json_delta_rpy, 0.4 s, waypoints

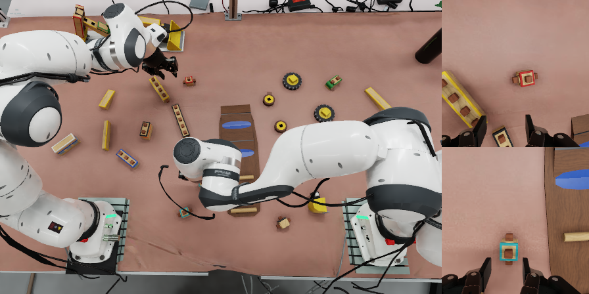R 144 126 90, 0 -1 -100, -1 -100 1, 43. L 566 265 128, 2 -25 -97, 0 -97 25, 53. Camera -49 27 1057, 31 3 -95, 0 -100 -3

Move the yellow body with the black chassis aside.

{"right": {"position": {"x": 0.0, "y": 0.0, "z": -0.4}, "grip": 0.48}, "left": {"position": {"x": 17.0, "y": 51.1, "z": -35.7}, "rotation": {"roll": 10.6, "pitch": 2.5, "yaw": 21.5}}}
